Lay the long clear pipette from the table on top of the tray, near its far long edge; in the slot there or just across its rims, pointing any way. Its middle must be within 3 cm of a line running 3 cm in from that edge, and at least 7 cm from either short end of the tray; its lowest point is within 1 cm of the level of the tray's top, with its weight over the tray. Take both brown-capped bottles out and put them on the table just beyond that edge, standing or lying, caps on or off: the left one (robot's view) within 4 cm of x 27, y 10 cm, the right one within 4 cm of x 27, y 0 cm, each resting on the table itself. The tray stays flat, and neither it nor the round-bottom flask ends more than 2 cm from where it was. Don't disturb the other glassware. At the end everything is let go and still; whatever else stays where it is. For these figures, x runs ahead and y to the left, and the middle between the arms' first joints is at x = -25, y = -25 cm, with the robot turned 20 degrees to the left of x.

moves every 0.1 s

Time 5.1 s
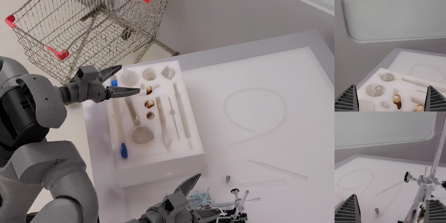C557 R537770355576534555557502418119e392722283 L469768462579532552555499417119e331720375

L505501500500504502460
L511503499500508504460
L520502498499513505460
L525502497499516506470
L529501497499518507479
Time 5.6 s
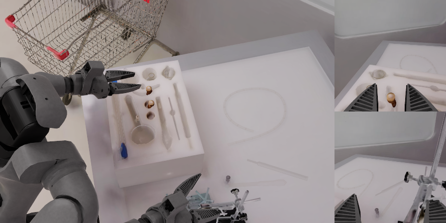C557 R537770355576534555557502418119e392722283 L475772462584541536538502408046e332730388

L530501497500519508500
L530501498500518508500
L528502498500518509500
L526503499500517510500e531514591
L524502500500516511500e535501592
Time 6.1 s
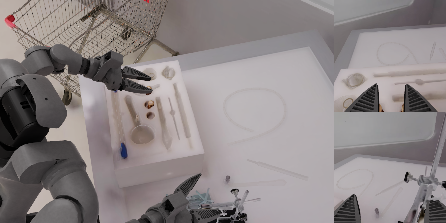C557 R537770355576534555557502418119e392722283 L487775459582556508508503400045e344742425

L521504501500515514500
L519504501500514515500
L516502501500512516500
L512505504501510518500e537412585
L506508504502507522500e549404577
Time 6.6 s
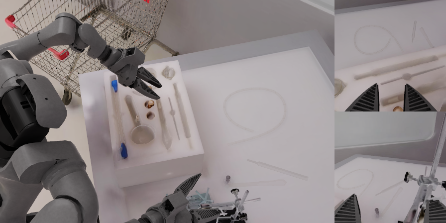C557 R537770355576534555557502418119e392722283 L494779453567574489486497401045e361727462

L502506508503503524500e561400567
L496502513505498525500e567404554
L492497521506494525500e572421543
L489491526508490523500e567435533
L489488525508489521500e560446525
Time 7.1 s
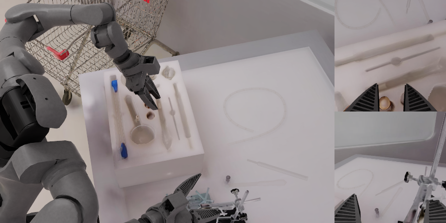C557 R537770355576534555557502418119e392722283 L490787448540591487486493401045e385701480

L491485523508489518500e552449518
L494484521507490514500e541448513
L497483518507491510500e531450508
L501483515506493506500e523455504
L506483512505494503500e518461501
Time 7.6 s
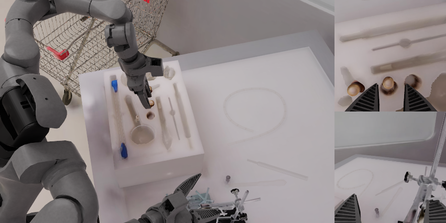C557 R537770355576534555557502418119e392722283 L483787450520598497498497400045e400685485

L510484508504496502500
L507489504502497502500
L507491503
L505495502e504487499
L501498500e503490499
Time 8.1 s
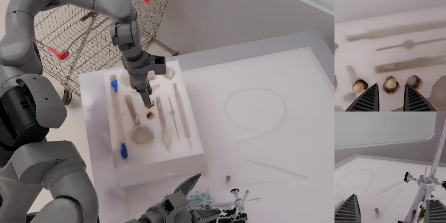C557 R537770355576534555557502418119e392722283 L484785451517599499502499400045e405676485

L506494503
L503497501
hold
hold
hold
hold
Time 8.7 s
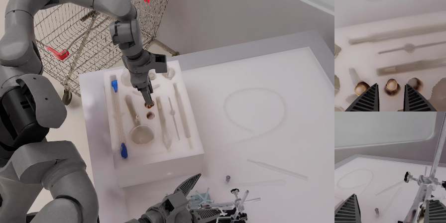C557 R537770355576534555557502418119e392722283 L485784452518598500502499400045e405675484

hold
hold
L502510500
L504521500
L502520499
L500514498500499501500e509495499
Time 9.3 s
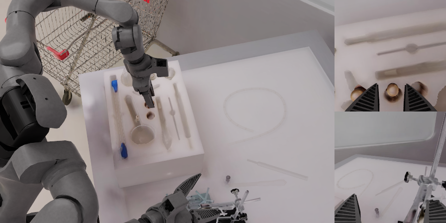C557 R537770355576534555557502418119e392722283 L486791451517599500502499400045e407677485

L501510499e508491499
L507501502
L504501502500500499468
L500501501500500500468
L499501500500500500485
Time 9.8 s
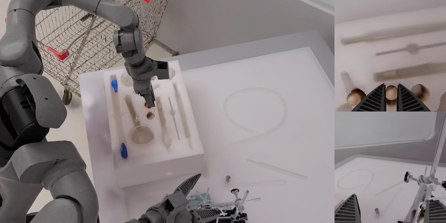C557 R537770355576534555557502418119e392722283 L487792452518598500502500400020e409675484

L499501500500500500493
L499501501500500500493
L499501501500499501493
L499491501
L499482501
L499470500
L500463501e494470494
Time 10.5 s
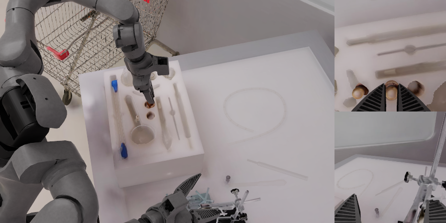C557 R537770355576534555557502418119e392722283 L486785451516599500503500400020e408671484

L500467502e495470493
L507469503
L503483501
L500494500
hold
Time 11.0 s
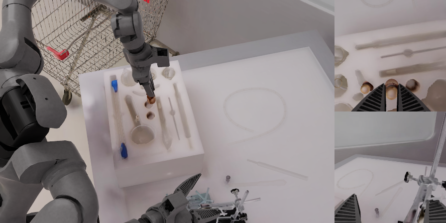C557 R537770355576534555557502418119e392722283 L487776452518598501503500400020e407663482

L498500499
L498500499
L498500499
hold
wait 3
L512500500
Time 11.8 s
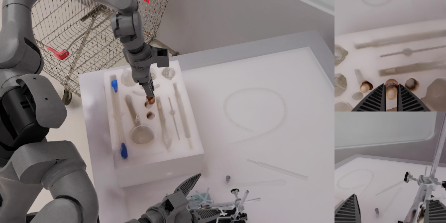C557 R537770355576534555557502418119e392722283 L487776452517599501503500400020e408663482

L524500500500499499490
L533500498
L537501498500498498490e534485490
L538501498e534483488
L542495501501499497490
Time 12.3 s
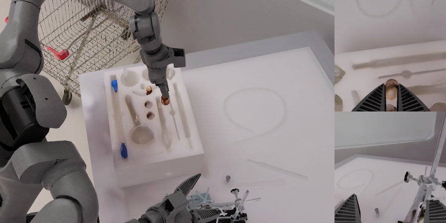C557 R537770355576534555557502418119e392722283 L502776451518598500506499400020e422659478

L542497501501499498490
L541500499501498499490
L525501498e523492488
L525501496499499499490e522492487
L534499499
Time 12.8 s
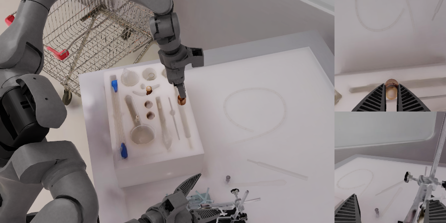C557 R537770355576534555557502418119e392722283 L518776451519598501509499400020e435656472

L542499500501499498490
L525501498
L523507497500500499490
L530512498500499499490
L535515498
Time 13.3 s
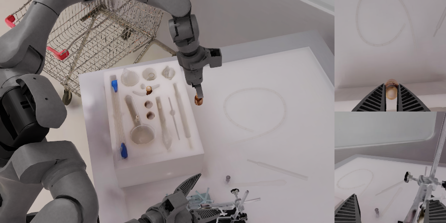C557 R537770355576534555557502418119e392722283 L533778452521598502511500401020e447659466

L528524497500499500490
L521532497
L518535497
L512536496
L506539496500500501490
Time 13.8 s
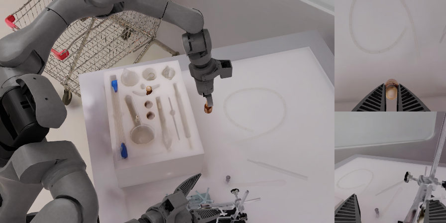C557 R537770355576534555557502418119e392722283 L542793451521598502512500401020e457669460

L503540497
L501526498
L500526498e505521499
L501532499500500501490e507526497
L499541498
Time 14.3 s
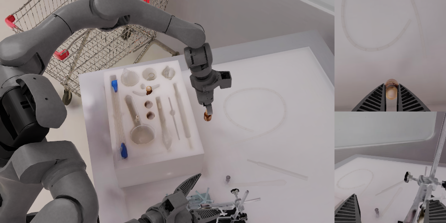C557 R537770355576534555557502418119e392722283 L542808451520598503513500401020e461678459

L498527497
L500523497
L502524499500501501490
L500526498
L499521497e504516495
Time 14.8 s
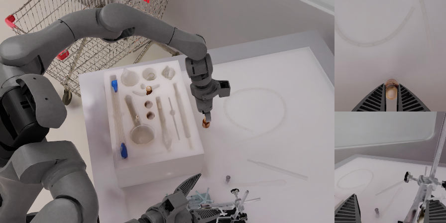C557 R537770355576534555557502418119e392722283 L542820451518598502512500401020e464686455

L499516498
L499513498
L500511498
L501510499
L501509500
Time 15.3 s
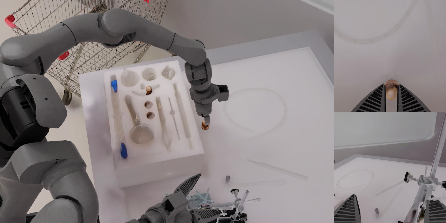C557 R537770355576534555557502418119e392722283 L542825451517598502512500401020e465690454

L501508500
L501506499
L501506499
L502506499
L502506500
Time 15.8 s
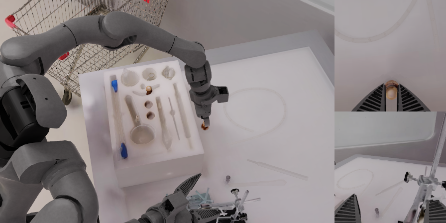C557 R537770355576534555557502418119e392722283 L542827451517598502512500401020e466692453

L501504500
L501502500
hold
hold
L501501500500500500526
L501501500500500500526
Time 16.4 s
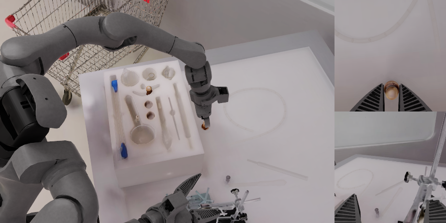C557 R537770355576534555557502418119e392722283 L542828451518598502513500401034e466692453

L500501499500500500519
hold
hold
hold
hold
L500487501
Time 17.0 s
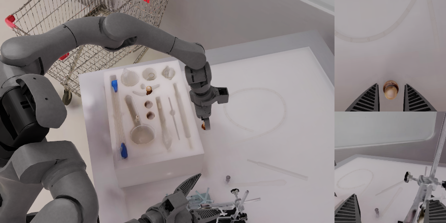C557 R537770355576534555557502418119e392722283 L542828451517598502512500401044e466691453

L500475500
L500458498
L500447499
L499440501
L497439502e485471515
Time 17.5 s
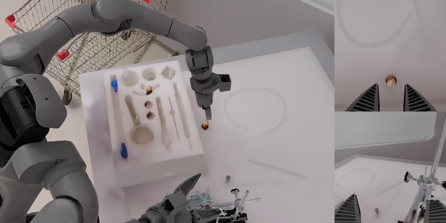C557 R537770355576534555557502418119e392722283 L541806450517598502513500401044e460679459

L489441504e478471519
L479446505
L468453510
L460460513
L459476514
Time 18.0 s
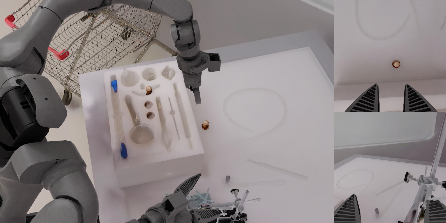C557 R537770355576534555557502418119e392722283 L527784454517598502512500401044e446667470

L463487512e464481516
L463493511e466483513
L481490506
L480495507
L471500508
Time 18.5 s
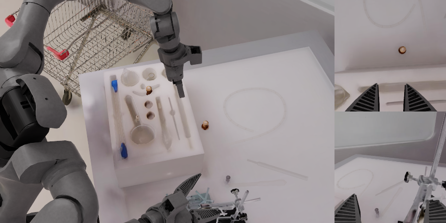C557 R537770355576534555557502418119e392722283 L512782458517598502512500401044e431662476

L464501511e466495510
L477499508e478492504
L480496507
L473498509
L467500509
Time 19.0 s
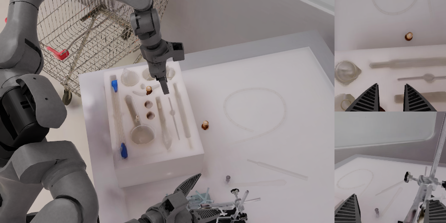C557 R537770355576534555557502418119e392722283 L498782463517598502513500401044e417661480

L476500507
L480500506
L481500505
L482500505e484497500
L485500505e487495499
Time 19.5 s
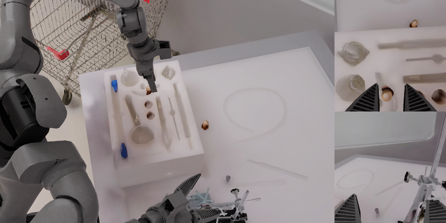C557 R537770355576534555557502418119e392722283 L488783466517599502513500401044e407662482

L492496503
L494497502
L493500501
L493500501
L493500500
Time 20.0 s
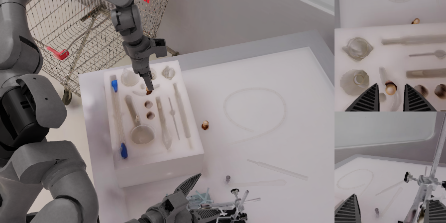C557 R537770355576534555557502418119e392722283 L485783467518598502513500401044e403662482

L493500500e496494498
L493500501e496493498
L501495501
L502497500
hold
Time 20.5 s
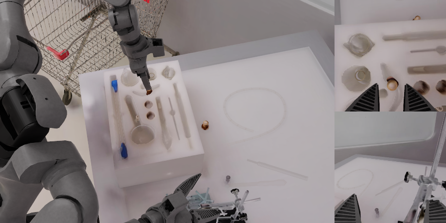C557 R537770355576534555557502418119e392722283 L483783468517598502513500401044e402661481

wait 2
L501510499
L501520500
L499521498
L499515497
L499510498
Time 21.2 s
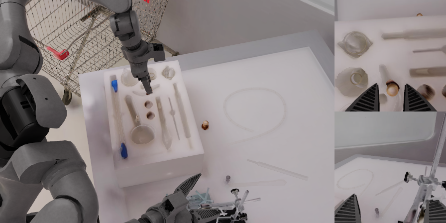C557 R537770355576534555557502418119e392722283 L484789468518598502513500401044e403663482

L499509499
L499506499499500501468
L499503499499500501468
L499501499500501500485
L499501499500501500493
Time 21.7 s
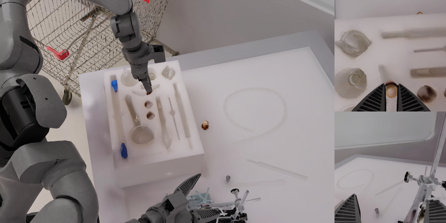C557 R537770355576534555557502418119e392722283 L484791468518598502512500401020e404664482

L499501499500500500493
L499501499500500501493
L499491499
L498482499
L499470500
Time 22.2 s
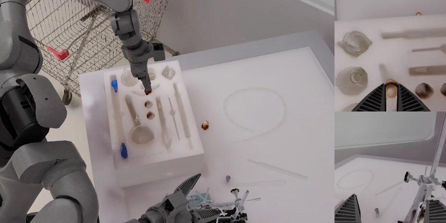C557 R537770355576534555557502418119e392722283 L483787467517599502512500401020e404662482

L501463500
L502467501
L502474501
L501485500
L501494500
